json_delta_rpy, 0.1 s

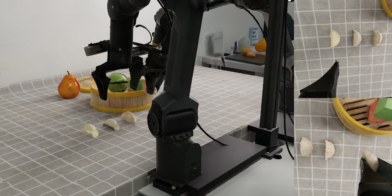R 296 37 86, 22 1 -97, 4 -100 0, 17. L 263 209 124, 17 -7 -98, -7 -100 6, 99. Camera -479 900 401, 65 -70 -28, -73 -68 0

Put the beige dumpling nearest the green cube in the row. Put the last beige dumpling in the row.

{"right": {"position": {"x": -0.6, "y": 0.4, "z": -7.5}, "rotation": {"roll": 0.0, "pitch": -0.2, "yaw": -1.2}, "grip": 0.00}, "left": {"grip": 1.00}}
